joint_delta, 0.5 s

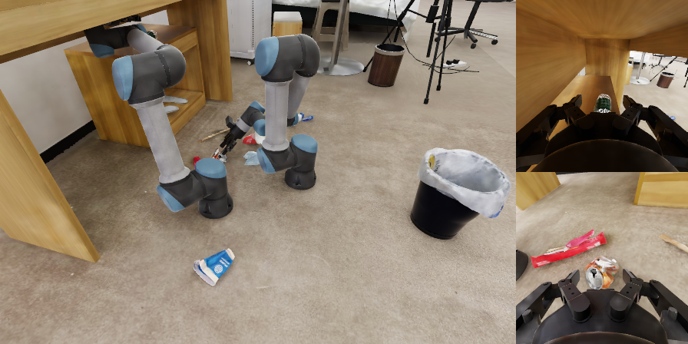R joints -183 -87 152 -158 -47 -73, 313 71 62, 8 67 -74, 95 -27 -13, 84. L joints -165 -73 70 -153 -143 20, 680 334 627, 74 -63 -24, -65 -76 0, 85. Camera -853 399 885, 71 -32 -63, -41 -91 0

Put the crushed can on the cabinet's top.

R533589497386497543501 L500500500500500500501
